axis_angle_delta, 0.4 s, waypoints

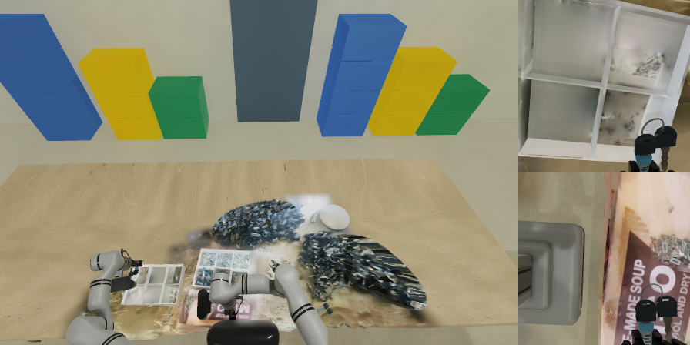R 237 56 60, 0 -7 -100, 100 10 0, 13. L 442 518 66, 34 8 -94, -14 99 4, 13. Camera -42 -28 1208, 68 -3 -73, -3 -100 1

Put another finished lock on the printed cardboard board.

right position: 0.0 0.0 -1.6; rotation: -0.35 0.33 0.88 0.1; gripper: 0.0
left position: -0.8 -1.0 -1.2; rotation: 0.59 0.63 0.51 0.9; gripper: 0.0
